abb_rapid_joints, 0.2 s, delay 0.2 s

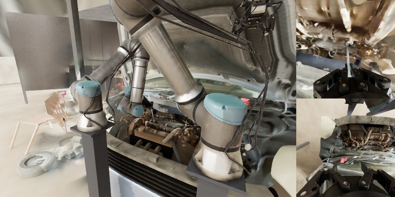R joints 45 -127 109 -94 -71 -41, 372 -362 427, 48 -1 -88, 0 100 -1, 88. L joints 67 -37 137 -241 -81 -26, 564 248 -53, 77 -16 -62, 0 97 -25, 11. Camera -471 -297 346, 84 47 -26, 49 -87 0
T_ROB_R: MoveAbsJ [45.3,-126.5,109.3,-94.2,-70.9,-41.4], vmax, fine, tool0;
T_ROB_R: g_MoveTo 87.6;
T_ROB_L: MoveAbsJ [67.2,-36.7,136.9,-241.4,-81.3,-25.6], vmax, fine, tool0;
T_ROB_L: g_MoveTo 11.2;

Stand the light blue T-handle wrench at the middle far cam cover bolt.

T_ROB_L: MoveAbsJ [62.0,-38.4,137.7,-237.8,-73.8,-24.4], vmax, fine, tool0;
T_ROB_L: g_MoveTo 0.1;
